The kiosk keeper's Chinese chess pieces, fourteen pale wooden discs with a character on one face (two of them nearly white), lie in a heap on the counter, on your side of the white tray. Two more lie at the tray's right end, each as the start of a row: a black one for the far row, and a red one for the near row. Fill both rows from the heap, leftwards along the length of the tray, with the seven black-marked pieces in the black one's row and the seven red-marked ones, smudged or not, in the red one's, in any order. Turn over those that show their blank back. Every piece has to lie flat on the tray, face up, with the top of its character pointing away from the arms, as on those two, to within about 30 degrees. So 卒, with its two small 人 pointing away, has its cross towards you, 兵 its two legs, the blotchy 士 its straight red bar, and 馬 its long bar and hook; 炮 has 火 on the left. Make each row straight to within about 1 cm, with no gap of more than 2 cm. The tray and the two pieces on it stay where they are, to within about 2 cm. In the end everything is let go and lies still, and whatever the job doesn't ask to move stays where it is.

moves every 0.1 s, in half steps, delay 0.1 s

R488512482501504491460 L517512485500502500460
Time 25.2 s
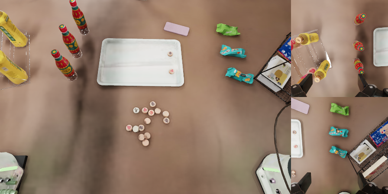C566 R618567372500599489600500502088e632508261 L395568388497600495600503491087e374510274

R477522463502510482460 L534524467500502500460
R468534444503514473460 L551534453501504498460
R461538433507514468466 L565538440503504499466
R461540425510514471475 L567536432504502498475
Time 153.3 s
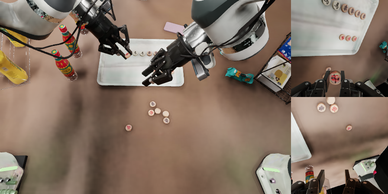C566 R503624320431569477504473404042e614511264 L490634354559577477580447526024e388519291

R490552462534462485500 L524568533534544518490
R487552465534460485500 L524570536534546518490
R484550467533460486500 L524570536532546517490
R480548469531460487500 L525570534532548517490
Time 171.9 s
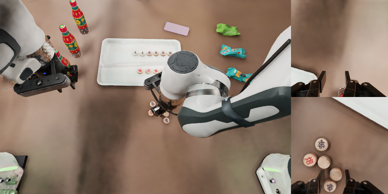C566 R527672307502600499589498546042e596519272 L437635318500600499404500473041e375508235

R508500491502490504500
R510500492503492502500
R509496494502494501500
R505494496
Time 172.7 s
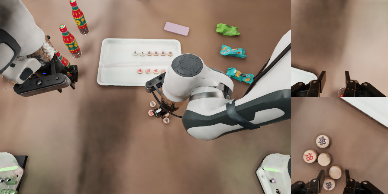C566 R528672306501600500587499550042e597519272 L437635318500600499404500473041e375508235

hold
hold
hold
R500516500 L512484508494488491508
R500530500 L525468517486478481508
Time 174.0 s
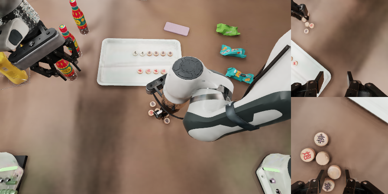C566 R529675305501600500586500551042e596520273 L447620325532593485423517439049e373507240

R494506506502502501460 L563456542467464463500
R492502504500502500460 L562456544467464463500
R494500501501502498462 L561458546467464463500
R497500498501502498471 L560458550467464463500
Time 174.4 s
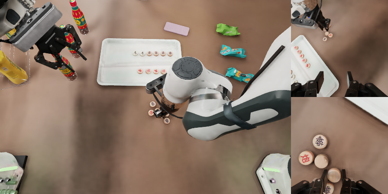C566 R528675307500600500587500550024e596521273 L454613330551584480439519423049e373507245

R501500496501500498477 L562460551467464463500
R503502495499500497477 L562462554467464463500
R506486494498500499477 L561466556467464463500
R512472493 L562468559467466463500
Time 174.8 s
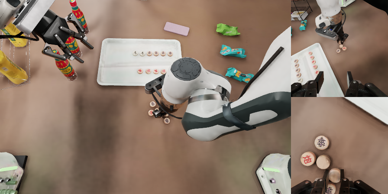C566 R528675306500600501587499550024e595520273 L461607334566573480454517413049e373507249

R510446499489502509490 L561472560467466463500
R510420507478504522490 L562476561467468463500
R508402520470504530490 L561480563466468460500
R511394534469504535490 L563484564466468460500
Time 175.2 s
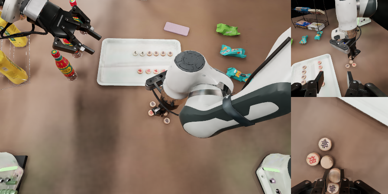C566 R526669308492599493588511546024e600518273 L470602340582555482474508404049e375507256

R508396539471506536490 L562488566467470459500
R500402536472506539490 L562490566469472460500
R490406537473506540490 L561492567470474458500
R482408538475508541490 L560494569473474458500
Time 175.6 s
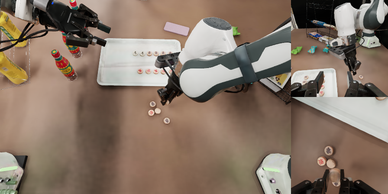C566 R526658315476595481587530539024e608515274 L478599345592538486487496401049e377508263

R477410542478510543490 L560496569474476456500
R473410544480512544490 L559498566474476456500
R471410546481514543490 L561502560476478457500
R471408546483516544490 L563506557477478458500
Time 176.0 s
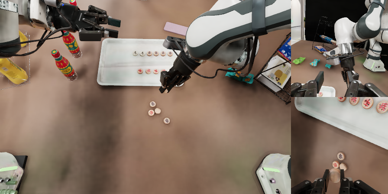C566 R523647322457586473582550527024e613514274 L486596350598516492495482402049e380510271

R470406548484518545490 L564512548486484471500
R472406549486518546490 L564516541493488481500
R474406550487520544490 L546514536499492490500
R475404551487522544490 L527512535502492494500
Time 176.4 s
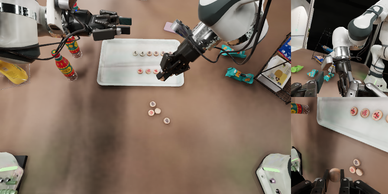C566 R519636330438573471573568513024e616514276 L495596352600502496497473404049e383512279

R475404551489524545490 L511512534502492497500
R477402552490524547490 L504514534504492498500
R479402553490526547490 L503514531504492498500
R480402554490528547490 L503516531504492498500
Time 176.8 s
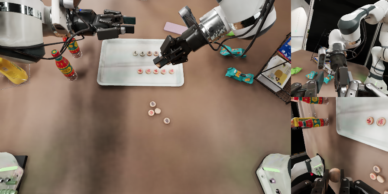C566 R514623339419553475556583497024e618514277 L497595353600500497497473404049e385513281

R482402555491528549490 L501516527503492499500
R483404554491528549490 L500514522502494501500
R480406554491528549490 L500510514
R480414551493528546490 L499504509
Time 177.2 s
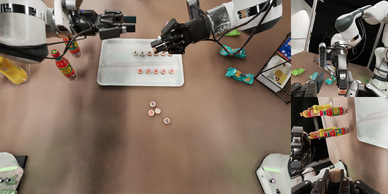C566 R511611347406532484534592483024e620514278 L498597356600499499499474403049e385514283

R486436539495522535490
R485450533498518532490
R483456529499516531490 L499498497
R481458528499516531490 L499498494
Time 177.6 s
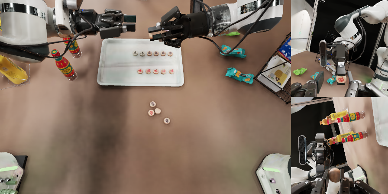C566 R508604351402518491519595477024e620514279 L498598357600500500500474403049e386515283

R484464528499514526490 L499498494
R488472521501512520490 L499498494
R486476517502510516490 L499496494
R486480514504508512490 L498496496
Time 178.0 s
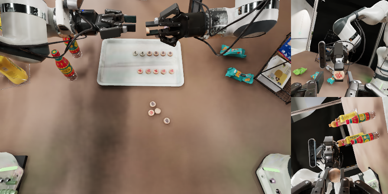C566 R505601353400507496508596473024e620515281 L498598357600500500500474403049e386514283

R481480514504508512490 L497496498
R481482514504508512490 L497496498
R479482513504508512490 L497498498
R482484512503508509490 L498500496
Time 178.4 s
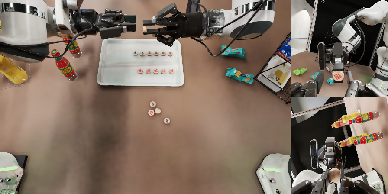C566 R503600353400505497505596472024e619516282 L498597357600500500500475403049e386514283

R488484511504506508490 L498500496
R492486512506506506490 L498502496
R495486511506506506490
R496486509506506506490
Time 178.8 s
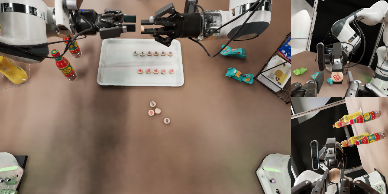C566 R502600354400503498504596472024e619516283 L498598356600501500500475403049e385514283

R496486509506506506490
R497488508504504505490
R501492506
R504496505
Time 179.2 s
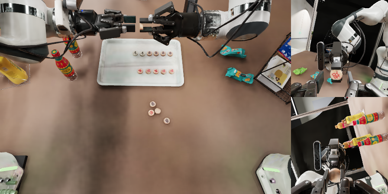C566 R501598354400501500501596474024e619516283 L497598356600501500500475403049e385514283

R505498503
hold
hold
hold
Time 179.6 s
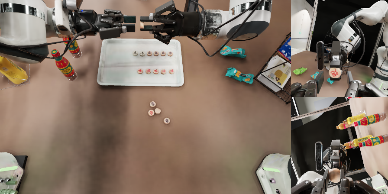C566 R501598355400500500500597474024e619516284 L497598356600501500500475403049e386514282

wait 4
L518500502
L534500503
L539502502
L537504506
L529506507
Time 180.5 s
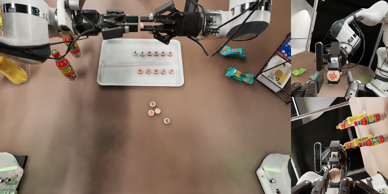C566 R501598355400500500500597474024e619516284 L501597355600500500500474403049e386514282

L521510512
L515510513
L514512512
L514512512
L514512512
L512510511
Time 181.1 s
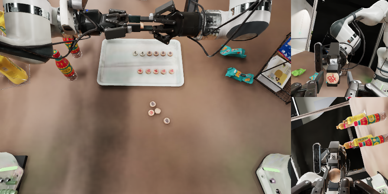C566 R501598355400500500500597474024e619516284 L502597355600501500500474403049e387515283

L509506508
L506504506501500498460
L501500503501500498460
L496498502501500498460
